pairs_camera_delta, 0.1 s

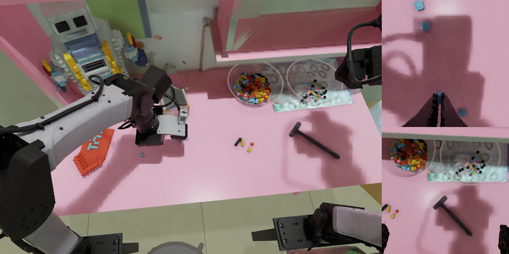R 348 -111 492, -6 -5 100, 99 -10 5, 94. L -95 34 695, 13 42 90, 0 90 -43, 6. Camera 704, 0 -43 -90

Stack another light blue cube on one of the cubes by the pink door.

R: position x=+0 y=+0 z=+0 | L: position x=+27 y=-5 z=+5 rotation rx=-0.5 ry=-3.2 rz=-6.6 grip=-4
